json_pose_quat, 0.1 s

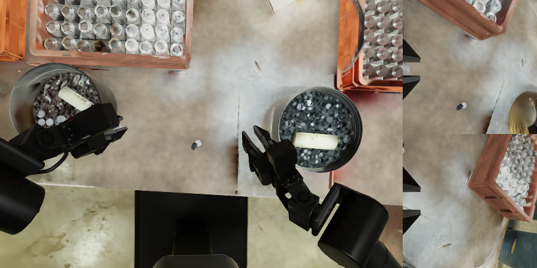R 286 -135 175, 66 33 -68, 45 -89 0, 23. L 306 180 202, 19 -45 -87, -92 -40 1, 18. Camera 301 15 867, -2 -4 -100, 1 -100 4
{"right": {"position": [0.286, -0.135, 0.175], "rotation": [0.094, -0.891, -0.212, -0.390], "gripper": 0.023}, "left": {"position": [0.306, 0.180, 0.202], "rotation": [0.141, 0.810, -0.529, 0.210], "gripper": 0.018}}

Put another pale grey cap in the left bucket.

{"right": {"position": [0.281, -0.114, 0.158], "rotation": [0.101, -0.893, -0.236, -0.370], "gripper": 0.022}, "left": {"position": [0.313, 0.213, 0.217], "rotation": [0.125, 0.817, -0.530, 0.190], "gripper": 0.012}}
